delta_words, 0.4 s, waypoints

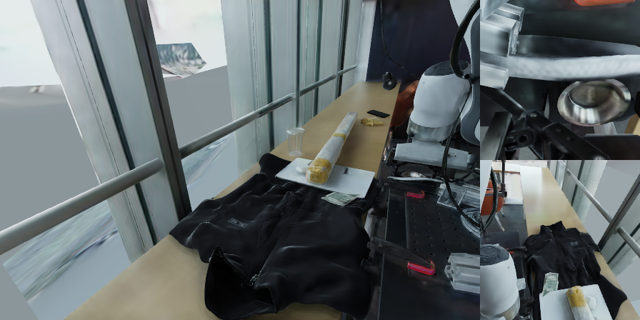R 503 391 624, 18 95 26, -83 0 55, 88. Camera 404, -3 42 91, 100 8 0

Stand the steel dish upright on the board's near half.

R down 1 away 2 tipaway 0 close 4
